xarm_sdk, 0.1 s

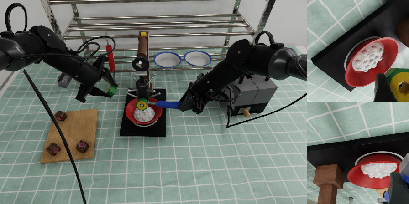R 386 -70 107, 15 52 -84, -96 27 0, 20. L 430 149 136, 23 -51 -83, 74 -46 49, 31. Camera 0 29 528, 69 -2 -72, -3 -100 -1
right.set_servo_cartesian([386.4, -70.1, 107.3, -179.9, 33.0, -105.7])
right.set_gripper_position(170)
left.set_servo_cartesian([430.4, 149.2, 136.0, 149.6, 15.6, 49.1])
left.set_gripper_position(268)

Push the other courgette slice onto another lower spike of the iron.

right.set_servo_cartesian([386.3, -70.1, 107.2, -179.9, 33.0, -105.8])
right.set_gripper_position(0)
left.set_servo_cartesian([428.3, 133.6, 144.7, 146.8, 19.4, 47.7])
left.set_gripper_position(218)
